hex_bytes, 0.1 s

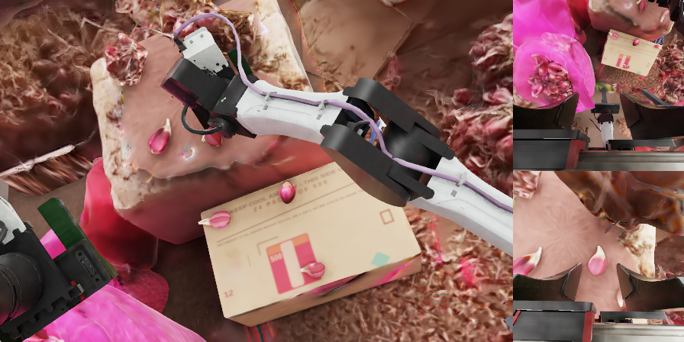R -309 784 521, -28 59 76, 93 -2 37, 73. L -374 491 107, -25 88 41, 86 1 50, 87. Camera 1114, -28 87 40, 95 31 0

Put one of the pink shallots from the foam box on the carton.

7DA7FF81C8008008002AC800800800800800800000
